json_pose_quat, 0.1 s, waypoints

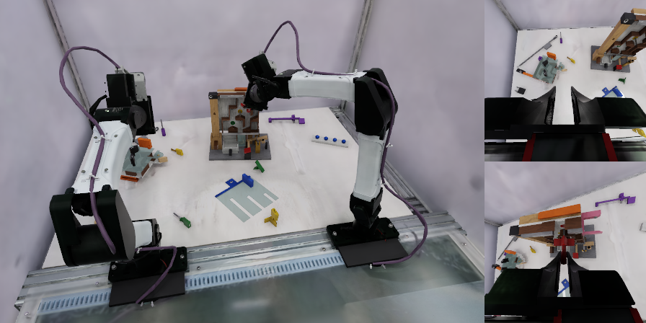R 423 -48 234, 88 2 -48, -14 -95 -29, 11. L 288 290 267, 89 -5 -44, -5 -100 1, 31. Camera -472 137 727, 76 -14 -63, -17 -98 0
{"right": {"position": [0.423, -0.048, 0.234], "rotation": [0.092, -0.850, 0.137, -0.500], "gripper": 0.011}, "left": {"position": [0.288, 0.290, 0.267], "rotation": [0.017, 0.850, -0.021, 0.527], "gripper": 0.031}}

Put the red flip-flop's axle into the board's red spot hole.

{"right": {"position": [0.429, -0.049, 0.236], "rotation": [0.096, -0.849, 0.133, -0.502], "gripper": 0.000}, "left": {"position": [0.287, 0.290, 0.267], "rotation": [0.014, 0.848, -0.019, 0.529]}}
